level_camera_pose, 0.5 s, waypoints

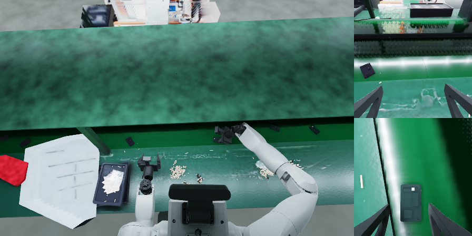R 265 1350 553, -49 87 9, 18 0 98, 56. L -191 1251 396, 2 33 94, 100 -1 -2, 89. Camera 1387, -2 88 47, 100 2 0
R566837388451587509518500598056 L452813349502533594600499498089

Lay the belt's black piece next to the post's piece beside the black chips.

R563844388450586508517500599057
